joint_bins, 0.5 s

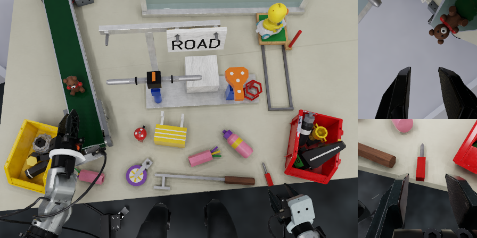R joints 40 -19 -34 -39 22 25 43, 172 -248 33, 85 25 -47, 31 -95 4, 41. L joints -2 78 -7 -22 63 16 -13, 345 266 160, 99 2 -16, -13 71 -70, 28. Camera 138 14 821, 28 0 -96, -2 -100 0

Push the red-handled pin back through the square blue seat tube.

128 128 128 127 128 129 127 130 128 128 128 128 128 128 128 87
